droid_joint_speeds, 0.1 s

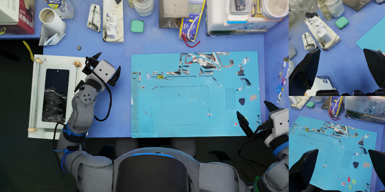R joints 21 -35 -69 -47 22 74 78, 162 -275 195, 76 33 -57, 35 -93 -7, 82. L joints -15 43 -1 -43 -10 70 -26, 314 146 132, 78 -32 -53, -54 -78 -33, 69. Camera 146 8 847, 8 4 -100, 0 -100 -4

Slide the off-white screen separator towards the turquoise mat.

[0.00, 0.00, 0.00, 0.00, 0.00, 0.00, 0.00, 0.00, -0.73, 0.73, -0.33, 0.73, -0.22, 0.12, -0.73, 0.23]
